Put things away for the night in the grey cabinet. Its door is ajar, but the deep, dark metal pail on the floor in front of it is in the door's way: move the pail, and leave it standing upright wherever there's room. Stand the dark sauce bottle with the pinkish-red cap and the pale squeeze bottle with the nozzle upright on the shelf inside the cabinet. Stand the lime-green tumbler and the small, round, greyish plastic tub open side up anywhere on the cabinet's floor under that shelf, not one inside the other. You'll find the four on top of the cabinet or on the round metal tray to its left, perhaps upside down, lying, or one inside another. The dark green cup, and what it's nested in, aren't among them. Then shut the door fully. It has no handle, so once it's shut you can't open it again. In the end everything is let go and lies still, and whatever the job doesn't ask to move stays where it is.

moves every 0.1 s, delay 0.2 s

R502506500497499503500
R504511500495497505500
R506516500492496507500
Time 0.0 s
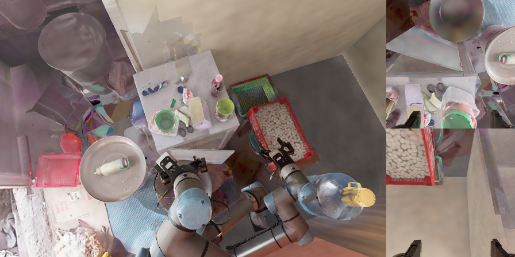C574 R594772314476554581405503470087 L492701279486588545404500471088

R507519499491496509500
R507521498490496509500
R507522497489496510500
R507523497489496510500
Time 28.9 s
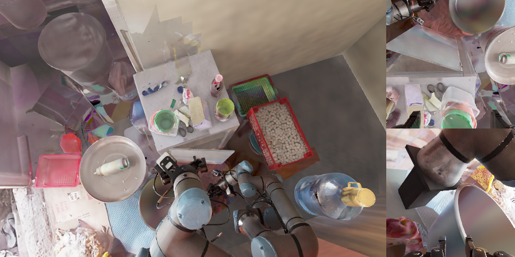C574 R524860246433555450427437527028 L492701279486588545404500471088

R515493510499503506500
R514492511500503505495
R513491512500502505500
R514489514501503505500
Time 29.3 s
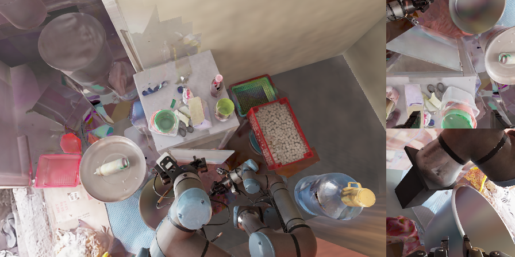C574 R529858250428550451433433531020 L492701279486588545404500471088

R515488515501503505500
R516488515501503506500
R516488515501503506500
R516488515501503506500
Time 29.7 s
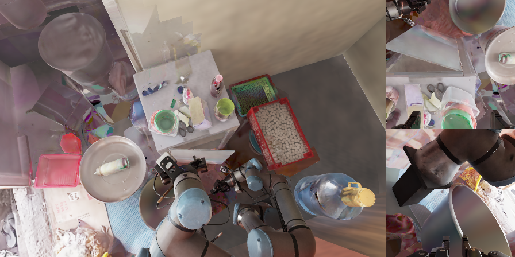C574 R532855253425547454436430532018 L492701279486588545404500471088

R512490512500502504500
R512489512501502504494
R512489513501502503494
R512488514502502504494
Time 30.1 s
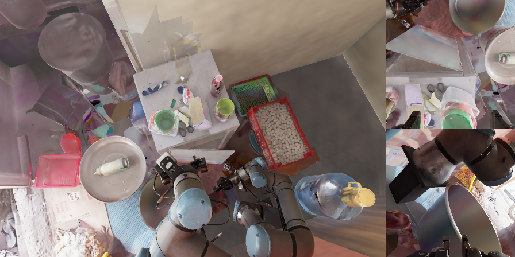C574 R536853256422544456440427533018 L492701279486588545404500471088

R513487515502502504490
R514486515502502504500
R514485516502502504500
R514485516503502504500
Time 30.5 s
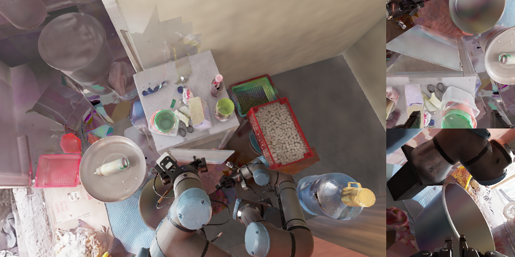C574 R538850259420542458443425533012 L492701279486588545404500471088

R512487514502502503500
R512487514503502503500
R512486514503502503500
R513486515503502503500
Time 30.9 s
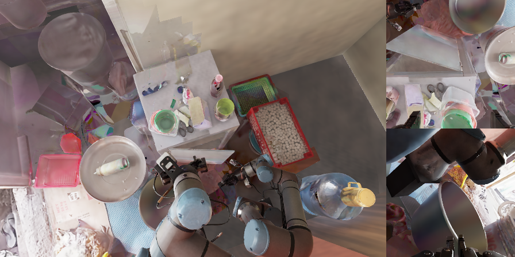C574 R542847263418540460446422532008 L492701279486588545404500471088

R513485515503503503500
R513485516503503503500
R513484516503503504500
R513484516503502504500
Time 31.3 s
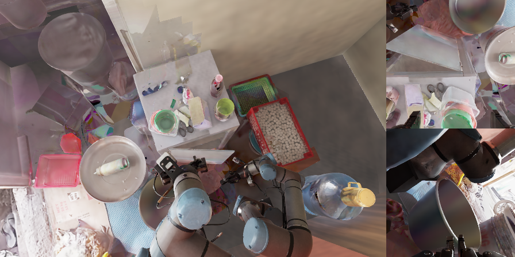C574 R545844267416539463449420531008 L492701279486588545404500471088

R512486514503502503500
R512486514503502503492
R512486514503502503492
R512485515503502503492
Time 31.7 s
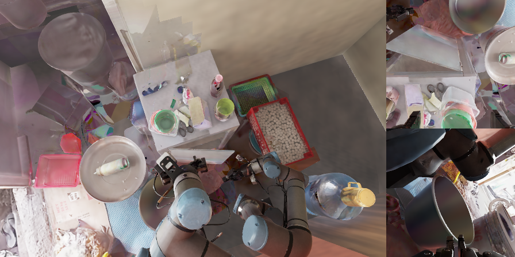C574 R547841270414538466452418530008 L492701279486588545404500471088

R513484515504502503492
R513484515504502504500
R513484515504503504500
R513484515504503504500
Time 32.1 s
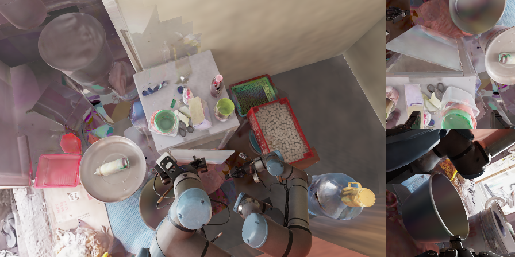C574 R550837274413537469454415528000 L492701279486588545404500471088

R512486514503503503500
R511485514503502503500
R511485515503502503500
R511485515503502503500
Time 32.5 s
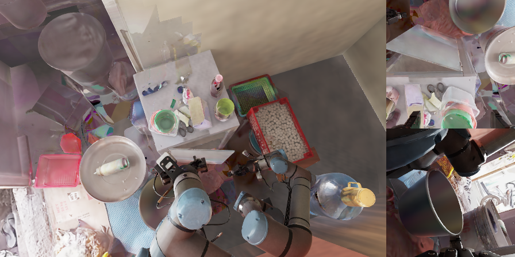C574 R553833277411535472458413526000 L492701279486588545404500471088

R512484516503503504500
R512484516503503504500
R513484516504503504500
R513484516504503504500
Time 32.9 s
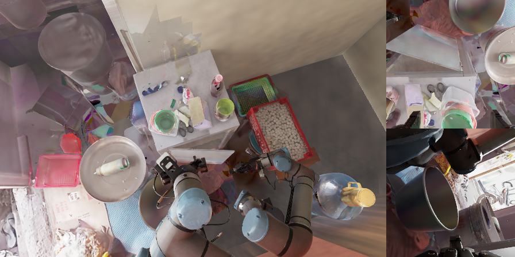C574 R556830281409534474460412524000 L492701279486588545404500471088

R511485514503502503500
R510485515503502503500
R509484515503502503500
R509484516504503503500
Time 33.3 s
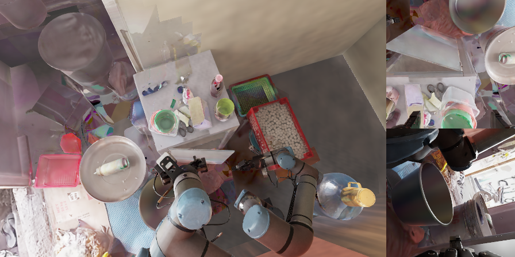C574 R559826285408532478463410522000 L492701279486588545404500471088

R509483517504503504500
R509483517504503504500
R509482517504503504500
R508482517504503504500
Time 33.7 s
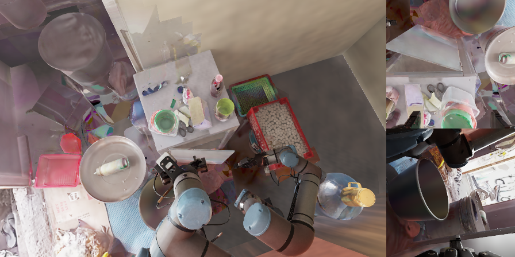C574 R561823288407530480466408520000 L492701279486588545404500471088

R507484515503502503500
R505484515504502503500
R503484515504502503500
R501483516504502503500
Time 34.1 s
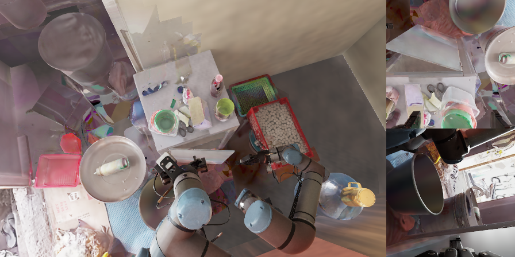C574 R563819292405528484469406517000 L492701279486588545404500471088

R500482517504502504500
R500482518504502504500
R499481518504502504500
R499482517504502504500
